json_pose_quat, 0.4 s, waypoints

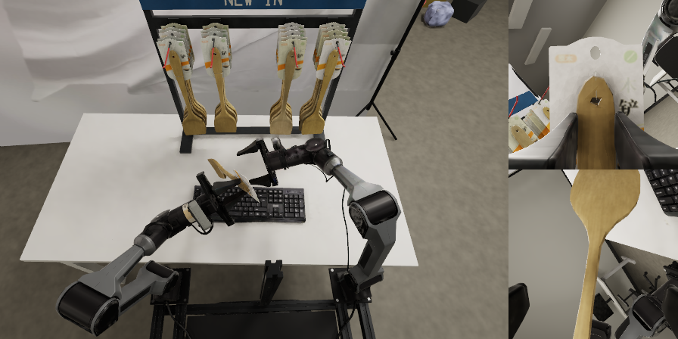R 311 44 257, -7 94 -35, -52 -33 -79, 99. L 178 60 378, 33 -88 34, -55 -47 -69, 27. Camera -146 24 1016, 51 0 -86, 0 -100 0
{"right": {"position": [0.311, 0.044, 0.257], "rotation": [0.542, -0.794, 0.205, 0.183], "gripper": 0.099}, "left": {"position": [0.178, 0.060, 0.378], "rotation": [0.158, 0.299, -0.491, 0.803], "gripper": 0.027}}

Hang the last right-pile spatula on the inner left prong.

{"right": {"position": [0.321, 0.019, 0.256], "rotation": [0.536, -0.798, 0.218, 0.167], "gripper": 0.100}, "left": {"position": [0.227, 0.079, 0.394], "rotation": [0.126, 0.358, -0.391, 0.839], "gripper": 0.000}}
